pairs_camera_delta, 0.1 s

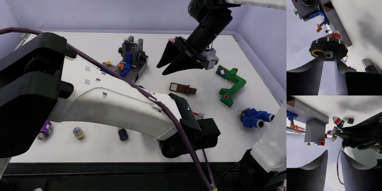R 63 -78 479, -54 67 51, 37 74 -56, 29. L -14 19 495, -23 -44 87, -18 90 41, 24. Camera 483, 3 -65 -76

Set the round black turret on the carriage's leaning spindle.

R: position x=+0 y=+19 z=-3 rotation rx=-11.2 ry=+4.7 rz=+3.5 grip=-1 | L: position x=+11 y=-12 z=-12 rotation rx=+5.3 ry=-3.0 rz=+5.3 grip=-24
